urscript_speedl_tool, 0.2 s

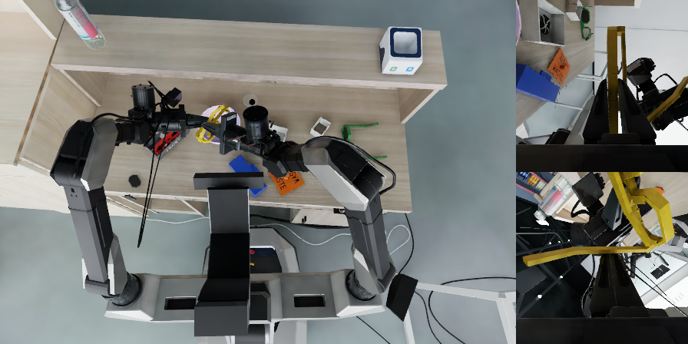R -144 706 353, -85 27 45, -11 74 -66, 0. L -157 763 397, 96 23 13, 23 -97 5, 10. Camera 1002, -1 95 30, 100 1 0

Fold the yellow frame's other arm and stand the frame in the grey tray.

speedl(in_tool([0.053, 0.017, 0.021, 0.01, -0.02, 0.00]), a=5) # right
rq_move(254) # right
speedl(in_tool([0.000, 0.000, 0.000, 0.00, 0.00, 0.00]), a=5) # left
rq_move(255) # left
